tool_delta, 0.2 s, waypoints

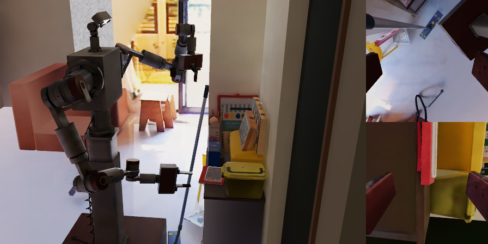R 32 927 1671, 98 12 17, 12 -99 1, 66. L 40 513 2132, -5 100 -1, -76 -4 -65, 84. Camera 945, 0 34 94, 100 0 0

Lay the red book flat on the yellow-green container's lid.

R499498515492499499486 L500500500500500500500
